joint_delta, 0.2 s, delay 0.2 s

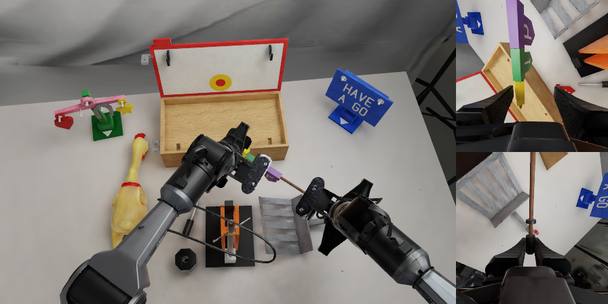R joints 28 82 -56 -19 61 -14, 274 -223 164, 29 -19 -94, 72 -61 34, 14. L joints -36 121 -108 2 59 91, 422 -7 165, 35 -22 -91, -69 59 -41, 73. Camera 94 30 899, 43 -4 -90, -9 -100 0

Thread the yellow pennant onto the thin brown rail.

R500500500500500500486 L500489497500514499500
